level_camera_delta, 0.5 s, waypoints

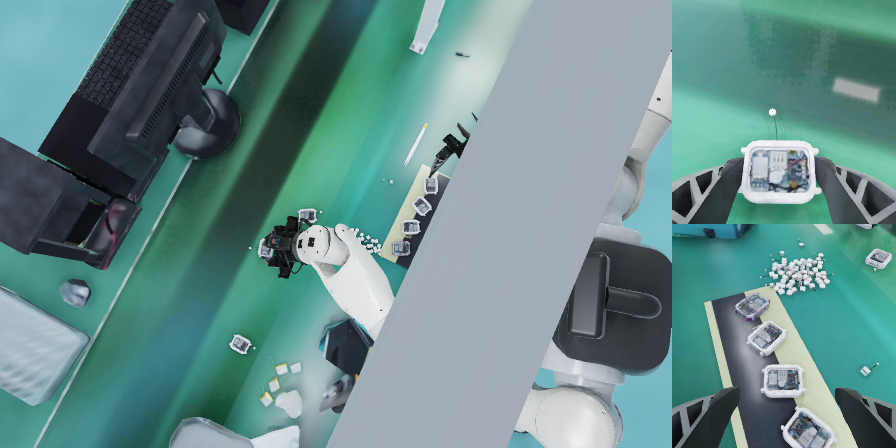R 260 1236 288, -53 70 -48, -67 0 74, 65. L -169 1318 141, -63 77 9, 15 0 99, 44. Camera 1336, 0 99 15, 100 0 0

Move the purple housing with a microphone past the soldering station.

R500500500500500500501 L485445478500500501456
